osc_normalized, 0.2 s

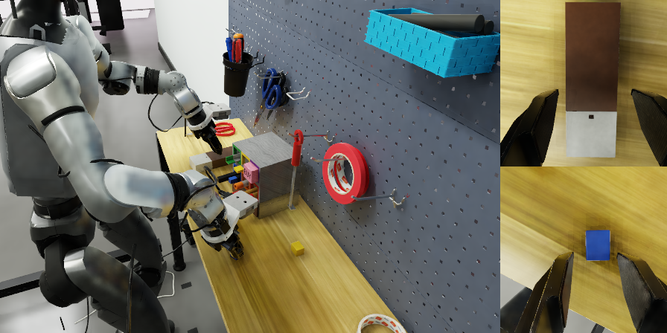R 264 -140 26, 33 25 -91, 57 -82 -2, 35. L 290 232 56, 40 10 -91, 26 -97 0, 61. Camera 162 -711 605, 20 81 -55, 97 -24 0

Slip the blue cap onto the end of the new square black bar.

[0.016, 0.011, -0.027, 0.002, -0.001, 0.015, 0.14, 0.000, 0.000, 0.000, 0.000, 0.000, 0.000, -0.47]
